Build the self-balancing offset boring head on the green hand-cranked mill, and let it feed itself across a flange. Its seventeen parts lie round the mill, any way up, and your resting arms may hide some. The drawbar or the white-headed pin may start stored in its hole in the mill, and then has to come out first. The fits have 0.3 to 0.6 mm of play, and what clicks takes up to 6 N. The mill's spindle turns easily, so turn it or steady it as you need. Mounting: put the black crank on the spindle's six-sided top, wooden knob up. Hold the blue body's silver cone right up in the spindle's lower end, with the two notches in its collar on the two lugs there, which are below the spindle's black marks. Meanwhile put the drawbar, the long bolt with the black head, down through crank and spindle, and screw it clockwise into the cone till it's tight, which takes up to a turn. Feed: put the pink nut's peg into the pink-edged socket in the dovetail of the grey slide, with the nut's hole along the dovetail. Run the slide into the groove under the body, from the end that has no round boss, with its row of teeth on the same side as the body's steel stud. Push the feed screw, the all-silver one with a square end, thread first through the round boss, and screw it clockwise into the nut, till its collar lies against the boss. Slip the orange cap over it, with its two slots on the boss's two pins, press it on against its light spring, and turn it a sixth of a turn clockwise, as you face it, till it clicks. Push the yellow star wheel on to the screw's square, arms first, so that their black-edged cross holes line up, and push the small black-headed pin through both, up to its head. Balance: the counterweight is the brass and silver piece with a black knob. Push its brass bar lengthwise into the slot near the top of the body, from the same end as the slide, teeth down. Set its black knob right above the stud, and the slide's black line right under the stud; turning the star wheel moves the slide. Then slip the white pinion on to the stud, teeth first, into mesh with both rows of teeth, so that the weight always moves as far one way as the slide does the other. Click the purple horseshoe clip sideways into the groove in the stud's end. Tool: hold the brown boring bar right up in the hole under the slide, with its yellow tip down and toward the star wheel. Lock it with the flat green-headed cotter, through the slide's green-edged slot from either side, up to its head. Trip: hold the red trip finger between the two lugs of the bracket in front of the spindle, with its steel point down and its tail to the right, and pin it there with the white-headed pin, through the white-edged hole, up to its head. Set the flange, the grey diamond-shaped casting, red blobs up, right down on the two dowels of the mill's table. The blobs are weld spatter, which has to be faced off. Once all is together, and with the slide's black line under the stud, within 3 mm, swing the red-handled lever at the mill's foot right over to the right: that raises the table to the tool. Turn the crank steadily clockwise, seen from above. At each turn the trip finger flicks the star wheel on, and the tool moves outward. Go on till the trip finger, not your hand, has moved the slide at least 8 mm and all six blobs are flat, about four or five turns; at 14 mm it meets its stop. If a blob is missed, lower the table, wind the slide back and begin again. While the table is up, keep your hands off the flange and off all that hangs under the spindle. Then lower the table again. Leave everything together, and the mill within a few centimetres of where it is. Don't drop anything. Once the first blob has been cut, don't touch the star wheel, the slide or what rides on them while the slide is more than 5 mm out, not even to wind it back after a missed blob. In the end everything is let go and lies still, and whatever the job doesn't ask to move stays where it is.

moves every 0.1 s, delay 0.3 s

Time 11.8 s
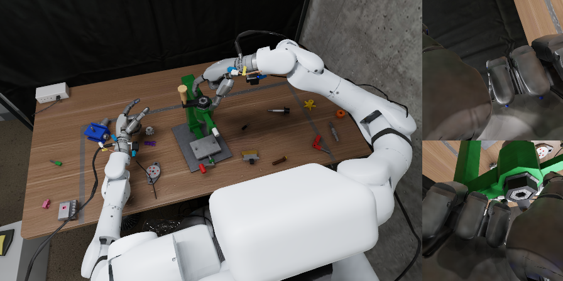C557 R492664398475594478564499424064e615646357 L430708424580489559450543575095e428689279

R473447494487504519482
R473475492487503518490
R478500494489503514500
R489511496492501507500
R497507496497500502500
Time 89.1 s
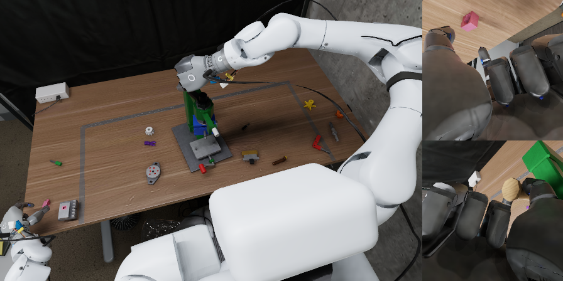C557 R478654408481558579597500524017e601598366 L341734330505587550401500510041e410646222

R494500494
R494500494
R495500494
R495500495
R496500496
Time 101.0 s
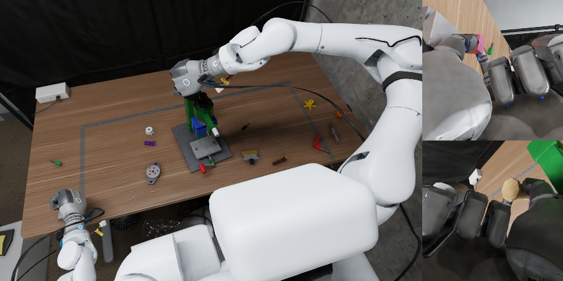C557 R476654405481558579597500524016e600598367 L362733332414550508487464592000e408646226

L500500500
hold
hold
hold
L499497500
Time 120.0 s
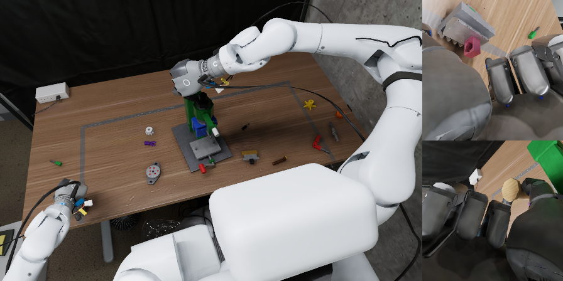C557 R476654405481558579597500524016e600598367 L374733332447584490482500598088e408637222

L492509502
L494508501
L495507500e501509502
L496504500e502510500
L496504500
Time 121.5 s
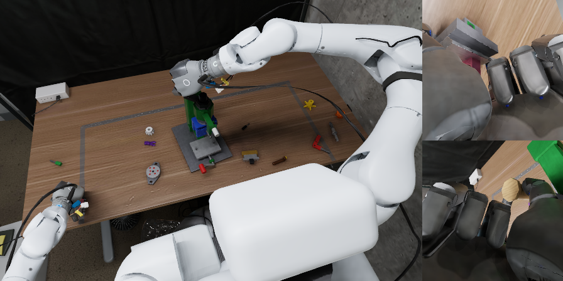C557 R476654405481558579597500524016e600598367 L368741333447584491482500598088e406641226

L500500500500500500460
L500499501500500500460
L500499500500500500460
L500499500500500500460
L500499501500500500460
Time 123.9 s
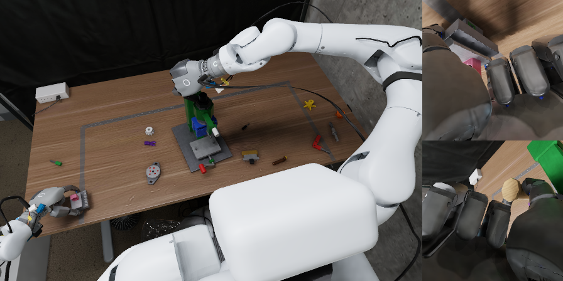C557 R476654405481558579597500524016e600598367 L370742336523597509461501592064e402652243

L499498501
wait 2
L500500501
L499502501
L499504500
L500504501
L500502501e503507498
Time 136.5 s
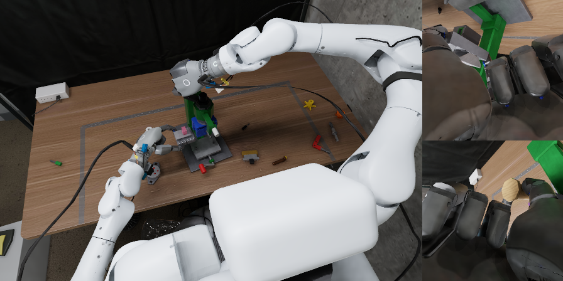C557 R476654405481558579597500524016e600598367 L465710386561574528457501590056e421681245

L507503500
L508501502
L508501502
L509500502
L500500500500500500490
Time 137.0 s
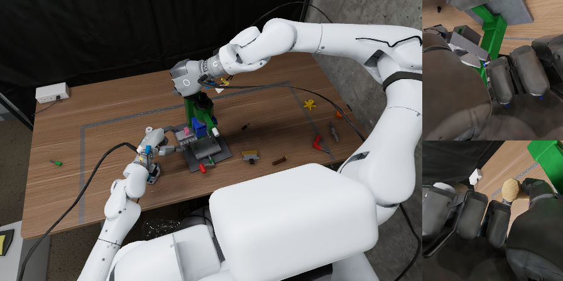C557 R476654405481558579597500524016e600598367 L467710385561574528456502590056e423682244

L500500500
hold
hold
hold
L500501498
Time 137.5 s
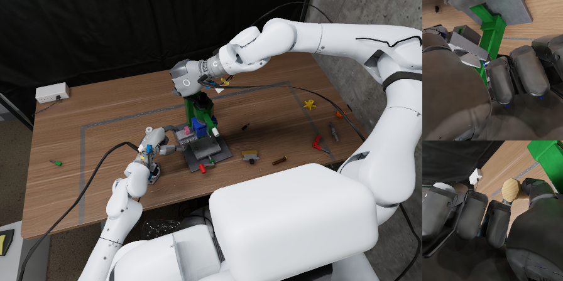C557 R476654404480558579597500524016e600598367 L467711386560574529455502589056e423683245

L498501495
L497501493499501499490
L495501493
L496502495
L498503497
L500502498
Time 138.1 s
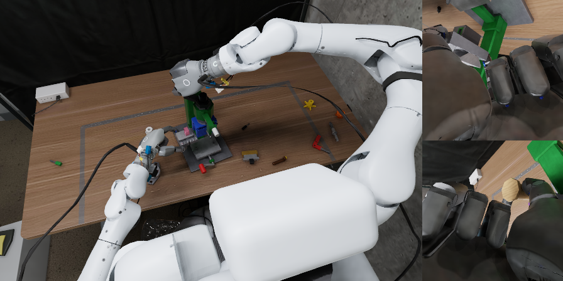C557 R476654405481558579597500524016e600598367 L467710384562574528456502590056e423682244

L500502498
L499502498
L499502499
L499502499
L499502499
L499502499
L499502499
L499502499
L499502499
L499502499
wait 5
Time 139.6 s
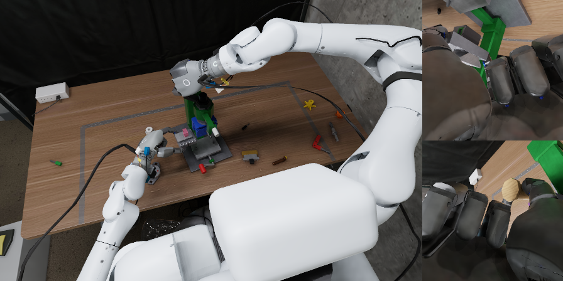C557 R476654405481558579597500524016e600598367 L466711384561574528456503590056e423682243

L503501501
L506501502500499499490
L507501503
L508498503
L507497504
L507497504
L507497504
L508497503
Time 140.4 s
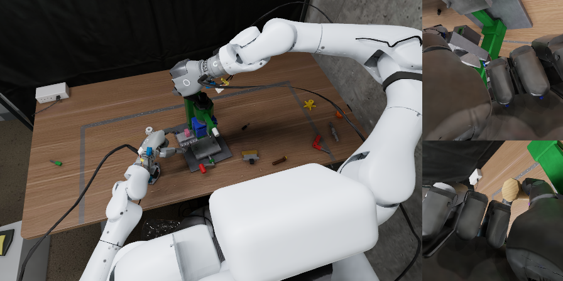C557 R476654405481558579597500524016e600598367 L468712384562574528455504589056e424683244

L509496504
L509497504
L500500500500500500490
L500500500
hold
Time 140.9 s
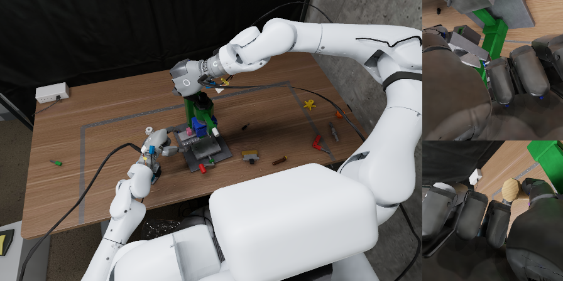C557 R476654405481558579597500524016e600598367 L470713386561574528455504589056e424683245

hold
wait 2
L499497500500501502490
L498495500500503503490
L498494500500502502490
L498493501
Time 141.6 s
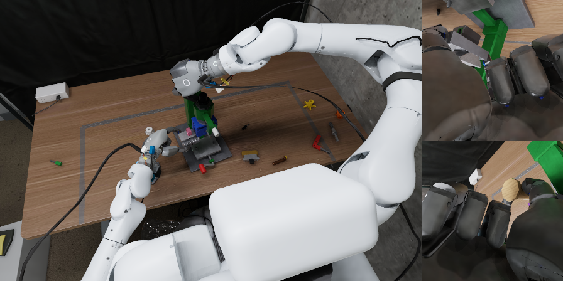C557 R476654405481558579597500524016e600598367 L470713386561574528455504589056e424683245

L499495500
L500495500
L499497500
hold
hold
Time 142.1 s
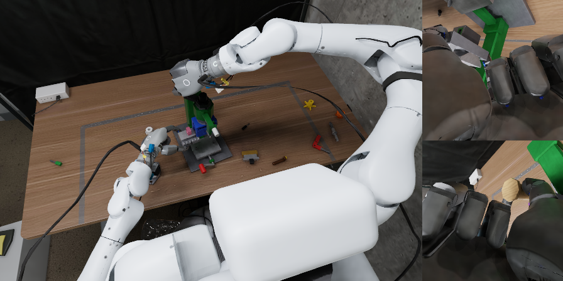C557 R476654405481558579597500524016e600598367 L469711386560575527457503590056e423683246

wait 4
L501499500
L502499501
L503499501
L504499501
L505499502
L505499502
L505499502
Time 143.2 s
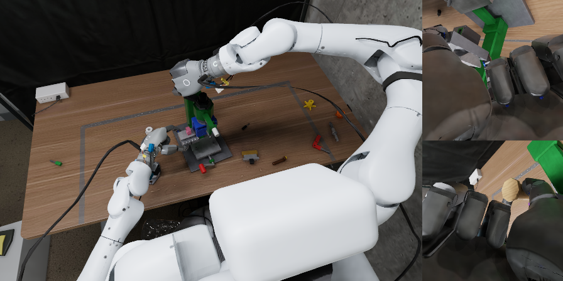C557 R476654405481558579597500524016e600598367 L469711386560576527456503590056e423683246

L505499502
L506499502
L506499502
L505499501
L503499501
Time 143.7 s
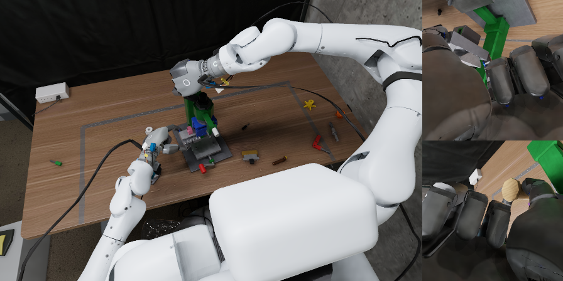C557 R476654405481558579597500524016e600598367 L471711386560576527456503590056e423683247

L502499500
L502499500
L502499500
L502499500
L502499500
L502499500
L502499500
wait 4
L503500502
L506501503
L505501503
L505501503
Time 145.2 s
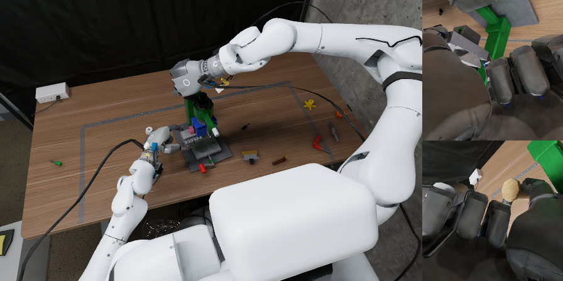C557 R476654405480558579597500524016e600598367 L472711387560576527457503590056e424684248

L505501503
L504501502
L504501502
L506501503
L505501502
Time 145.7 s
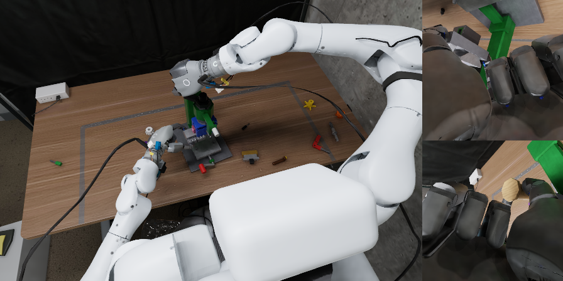C557 R476654405480558579597500524016e600598367 L475711388560576527457503590056e424685249

L505501502
L505501503
L505501502
L505501502
L506501503
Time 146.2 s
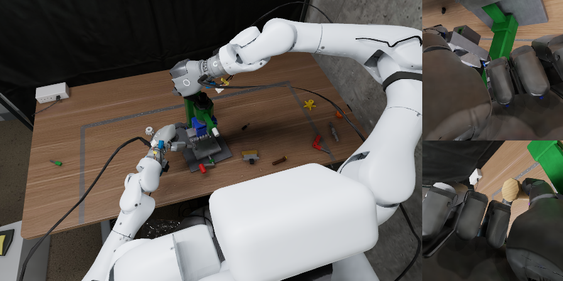C557 R476654405480558579597500524016e600598367 L477711389560576527456503590056e425686251

L505501502
L505501502
L506501503
L505501502
L505501502
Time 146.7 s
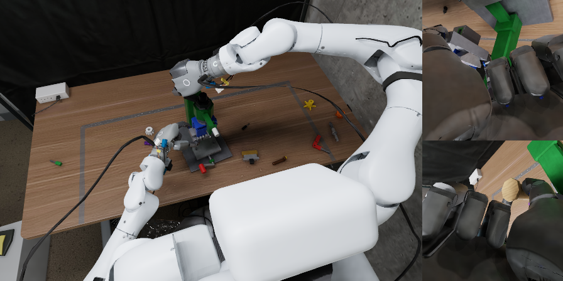C557 R476654405480558579597500524016e600598367 L480711390560576527456503590056e426687253

L506501503
L505501503
L505501503
L506501503
L505501502
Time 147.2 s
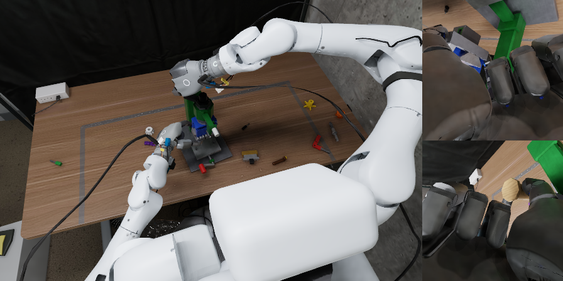C557 R476654405481558579597500524016e600598367 L482711391560576527456503590056e427688254

L502501501
hold
hold
hold
R500500500500500500533
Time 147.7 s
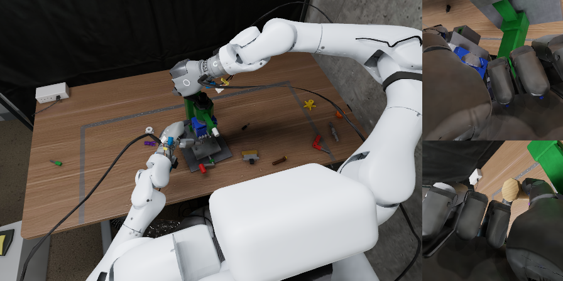C557 R476654405481558579597500524016e600598367 L484711392560576527456503590056e428689256

R500500500500500500533
R500500500500500500519
hold
hold
hold
hold
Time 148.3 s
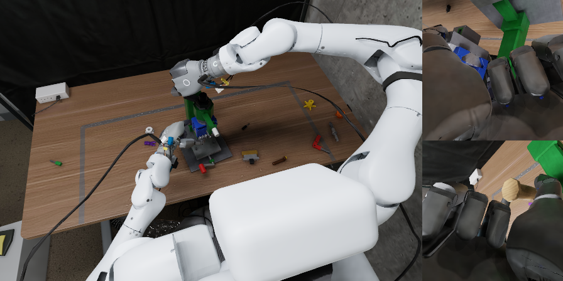C557 R476654405481558579597500524043e601598367 L484711392560576527457503590056e428689256

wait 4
R502494491
R505487481
R512471478497497504500
R520461482494496508500
R533451496488496514500
R541448502483494518500
R549452511480495521500
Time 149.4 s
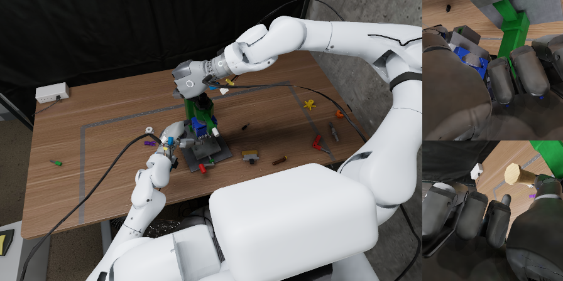C557 R480645397476561575596506527043e607598362 L484711392560576527457503590056e428689256

R551460512478496522500
R552476511476498521500
R551485511476499521500
R550497509476501522496e521531480
R549506509476502522500e519531480
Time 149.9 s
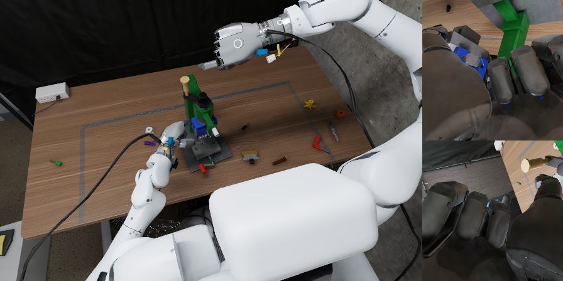C557 R502624396444569547583548528043e624605351 L484711392560576527457503590056e428689256

R549517507475503521500
R548523507475505520500
R546530509473502519500
R528524508483501511500
R510517505493501502500
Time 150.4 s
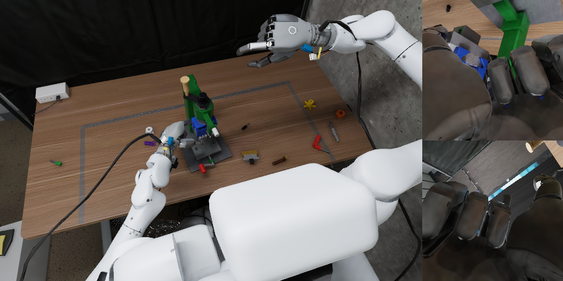C557 R527625399417553519554584497042e633617342 L484711392560576527457503590056e428689256

R501502500
hold
hold
hold
R498499501e500501500
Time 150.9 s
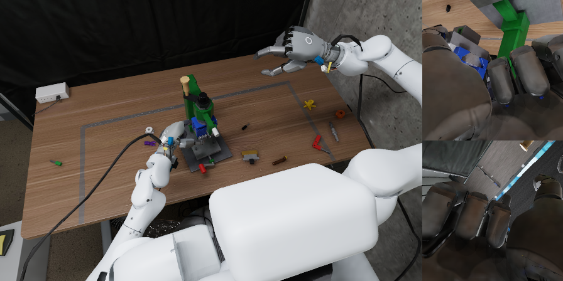C557 R532630400415551514549586488042e634621341 L484711392560576527457503590056e428689256

R493499501501500502500e499502503
R485500502e497504506
R476500501502499503500e494506510
R467498501503499505500e491509513
R461497500503499507500e489512515
R456496499502499508500e487517517
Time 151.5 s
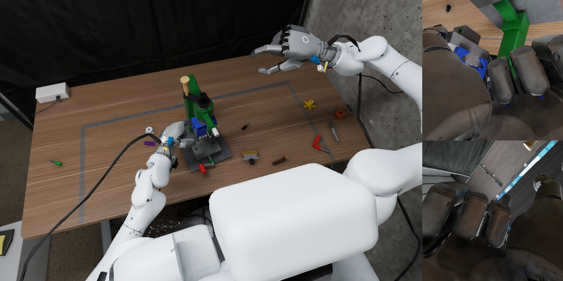C557 R527629402413548515547588489042e632623343 L484711392560576527457503590056e428689256

R453494498501500510500e485522517
R453491498500501513500e484528516
R454488499497503515500e483533513
R459484502495505517500e482539510
R466481506492507519500e482544505
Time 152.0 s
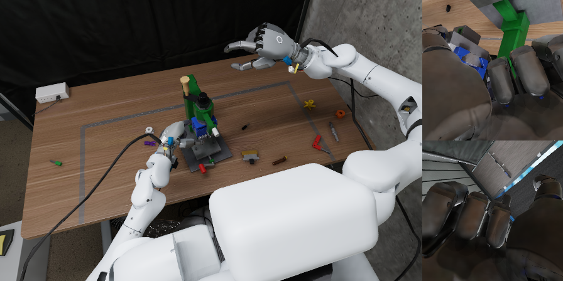C557 R506625403407532519531595493042e626632350 L484711392560576527457503590056e428689256

R478479514489510521500e482549499
R491482523486513521500e483552492
R507487533483516522500e484554484
R525495543479519522500e486556476
R542509551475521521500e488555467
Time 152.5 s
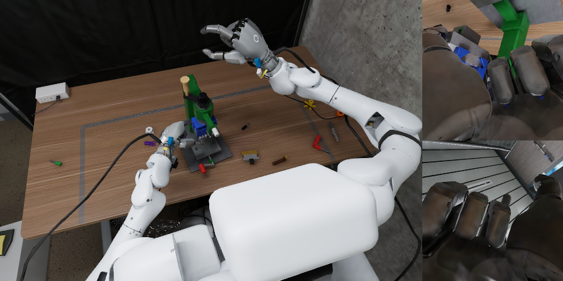C557 R492615411405505532497597477042e617652351 L484711392560576527457503590056e428689256

R561526556473524519500e490553459
R578546557470525518500e492549451
R593565553468526516500e494545445
R604583543467527514500e495539440
R613598528467528513500e496532437
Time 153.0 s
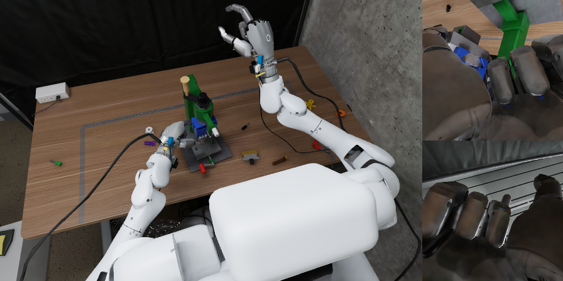C557 R515621437425495566451572450042e611676336 L484711392560576527457503590056e428689256

R618609510467528511500e498525434
R573569499480516506500e500513458
R573569488481516505500e500509458
R592585475476520506500e499508449
R570570478481515504500e500505461
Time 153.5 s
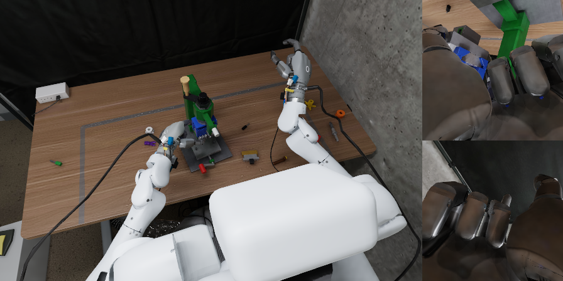C557 R564664450457525587419532451042e609691310 L484711392560576527457503590056e428689256

R567565467482514504500e501501461
R578572453479517505500e499499455
R593586436475521504500e499497448
R582571433478518502500e500494453
R567555437482515502500e500492460
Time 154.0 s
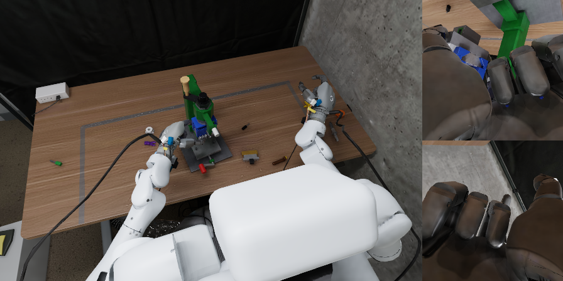C557 R600699436478552582406510469042e609693291 L484711392560576527457503590056e428689256

R553541445486513502500e500492469
R538528457490509501500e500494477
R522514474494505500500e500496486
R509505489497502500500e500498494
R501499498
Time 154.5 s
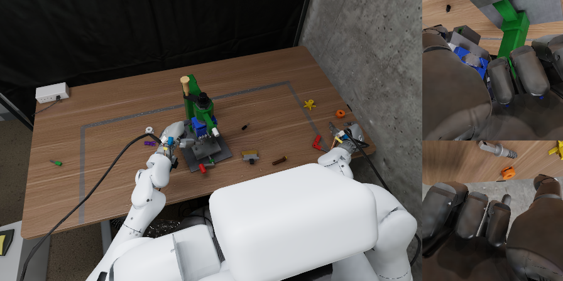C557 R631726408494574567400500491042e608691274 L484711392560576527457503590056e428689256

R499498501
hold
hold
R500504501501500500492
R499509501501500500492
